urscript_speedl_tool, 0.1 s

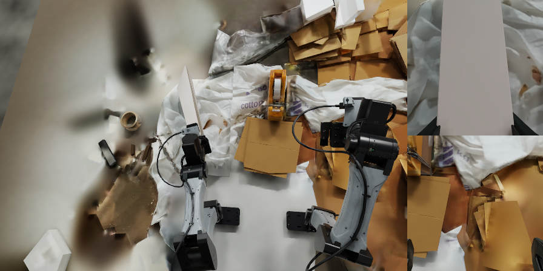R 238 790 244, 3 88 46, 100 0 -7, 98. L -257 973 308, -19 67 72, 97 4 23, 42. Camera 1122, -22 93 30, 97 23 0

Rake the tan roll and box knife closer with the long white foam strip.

speedl(in_tool([0.000, 0.000, 0.000, 0.00, 0.00, 0.00]), a=5) # right
rq_move(0) # right
speedl(in_tool([-0.073, -0.001, 0.057, 0.00, -0.05, 0.02]), a=5) # left
rq_move(255) # left
